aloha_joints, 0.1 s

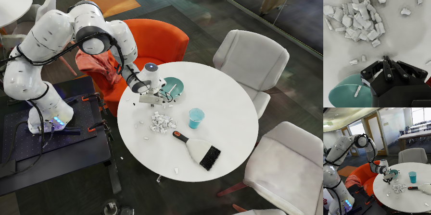R joints -7 49 4 -121 -14 171 -52, 523 -2 13, 0 0 -100, -87 50 0, 6. Camera 296 -700 1062, 22 52 -83, 93 -36 2
[-0.119, 0.864, 0.068, -2.118, -0.247, 2.976, -0.903, 0.07]

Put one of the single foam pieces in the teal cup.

[-0.147, 0.776, 0.089, -2.156, -0.230, 2.925, -0.897, 0.00]
